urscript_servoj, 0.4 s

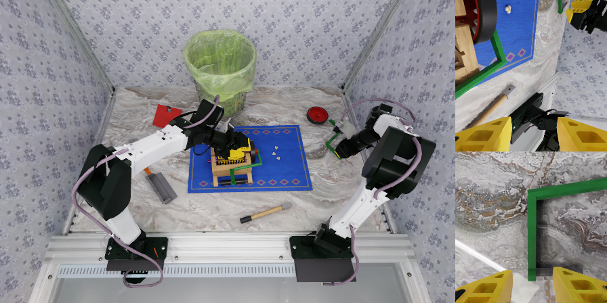R joints -29 113 79 -50 -14 -60, 357 -455 51, 21 16 -97, 53 -85 -2, 30. L joints -37 101 74 -24 44 -58, 281 -54 180, -6 -83 -56, 11 -56 82, 33. Camera -112 -2 853, 50 0 -87, 0 -100 -1
servoj([-0.5068, 1.9737, 1.3776, -0.8701, -0.2456, -1.0477]) # right
rq_move(173) # right
servoj([-0.6519, 1.7608, 1.2992, -0.4207, 0.7746, -1.0135]) # left
rq_move(165) # left

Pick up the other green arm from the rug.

servoj([-0.5069, 1.9738, 1.3776, -0.8679, -0.2456, -1.0490]) # right
rq_move(170) # right
servoj([-0.5725, 1.8426, 1.2100, 0.1541, 1.1150, -1.2966]) # left
rq_move(168) # left
